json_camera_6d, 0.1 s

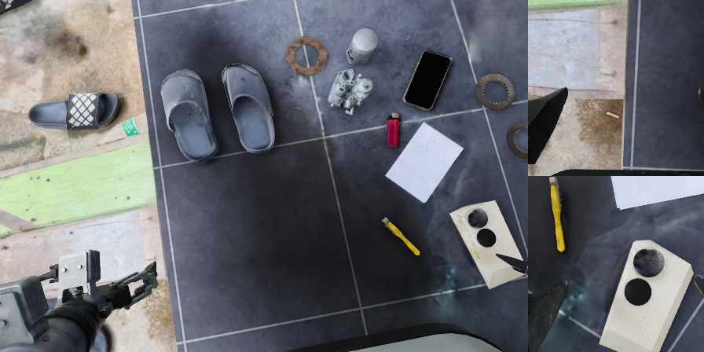R 465 110 548, -20 -8 98, 71 -70 9, 101. L -239 163 514, -6 -12 99, 98 -21 3, 100. Camera 714, -1 -14 -99
{"right": {"position": [0.465, 0.110, 0.548], "rotation": [-0.678, -0.708, -0.198, 0.707, -0.702, 0.092], "gripper": 0.101}, "left": {"position": [-0.239, 0.163, 0.514], "rotation": [-0.209, -0.969, -0.133, 0.976, -0.214, 0.028], "gripper": 0.100}}

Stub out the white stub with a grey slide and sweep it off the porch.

{"right": {"position": [0.465, 0.110, 0.548], "rotation": [-0.678, -0.708, -0.197, 0.707, -0.702, 0.092], "gripper": 0.101}, "left": {"position": [-0.236, 0.164, 0.514], "rotation": [-0.206, -0.970, -0.133, 0.977, -0.211, 0.026], "gripper": 0.101}}
